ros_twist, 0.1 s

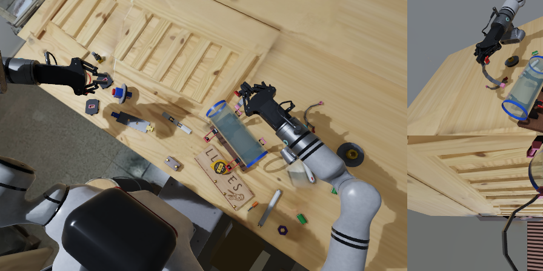R 443 -23 273, 34 93 -18, -94 32 -9, 4. L 271 292 307, 53 -74 -40, -80 -30 -52, 13. Camera 228 -95 763, 11 19 -97, 54 -84 -10

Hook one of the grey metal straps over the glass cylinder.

right_twist: {linear: {x: 0.006, y: -0.008, z: -0.042}, angular: {x: 0.00, y: 0.00, z: 0.00}}
right_gripper: {position: 0.000}
left_twist: {linear: {x: 0.000, y: 0.000, z: 0.000}, angular: {x: 0.00, y: 0.00, z: 0.00}}
left_gripper: {position: 0.012}
